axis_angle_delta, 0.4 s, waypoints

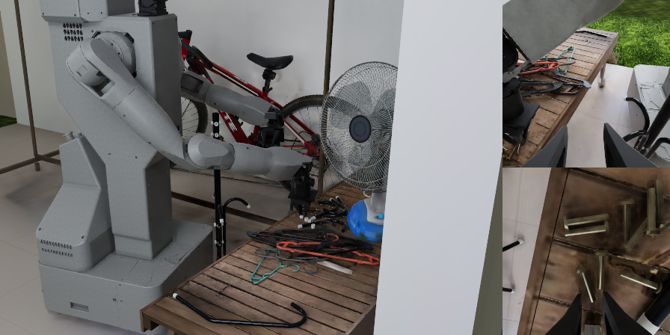R 540 282 13, 0 20 -98, 100 0 0, 17. L 364 373 238, 13 -95 -28, -99 -13 -1, 29. Camera 996 -1599 904, -32 88 -34, 94 34 0

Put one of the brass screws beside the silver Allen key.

right position: 0.0 0.3 0.2; rotation: 0.16 0.99 0.04 0.6; gripper: 1.0
left position: 0.0 0.0 0.0; gripper: 3.0
